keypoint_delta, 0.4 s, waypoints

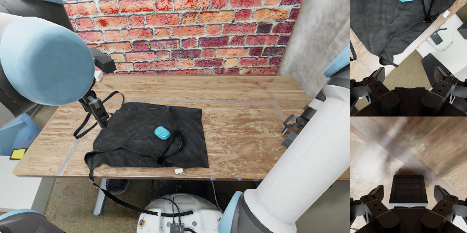R 534 627 431, -37 87 -34, 68 0 -73, 85. L -222 329 307, -1 100 0, 72 1 -70, 85. Camera 654, -1 73 68, 100 1 0

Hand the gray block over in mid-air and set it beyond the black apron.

R499499499543502459461502545 L500500500
